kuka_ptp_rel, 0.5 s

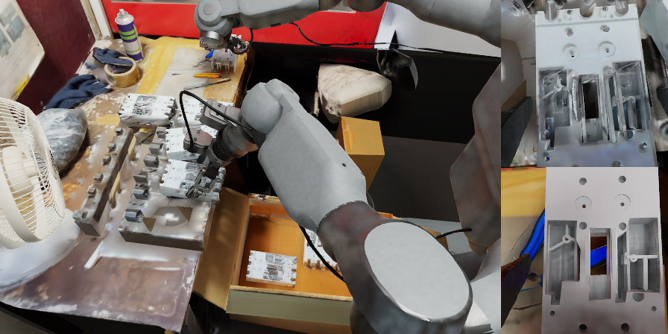R joints 23 59 -70 40 150 17 83, 664 -511 277, 3 -59 -80, -100 1 -5, 100. L joints -32 -68 72 -87 -143 16 -64, 644 19 321, 53 -2 -85, -3 -100 0, 90. Camera 457 451 990, 8 -58 -81, -99 -13 0

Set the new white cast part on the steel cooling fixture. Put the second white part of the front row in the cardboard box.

R: PTP_REL {A1 0.00, A2 0.04, A3 -0.02, A4 -0.05, A5 0.03, A6 -0.01, A7 0.02}
R: GRIP(60.0)
L: PTP_REL {A1 0.00, A2 0.06, A3 0.00, A4 -0.02, A5 0.05, A6 0.02, A7 0.01}
L: GRIP(49.6)
